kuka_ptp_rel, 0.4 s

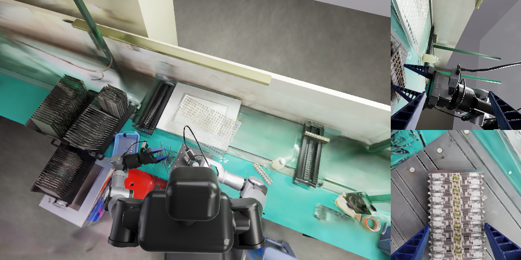R joints -32 -27 56 -110 -19 79 -55, 311 -14 43, 35 24 -90, 57 -82 1, 74. L joints -21 31 -3 -42 130 94 109, 346 159 169, 30 -95 7, 20 14 97, 86. Camera 20 -39 1330, 38 1 -93, 1 -100 -1

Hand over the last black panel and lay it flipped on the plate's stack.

R: PTP_REL {A1 0.05, A2 -0.18, A3 -0.05, A4 -0.06, A5 -0.15, A6 -0.09, A7 -0.09}
R: GRIP(33.3)
L: PTP_REL {A1 0.45, A2 0.68, A3 -1.60, A4 -1.04, A5 1.46, A6 -0.85, A7 -0.07}
L: GRIP(86.8)
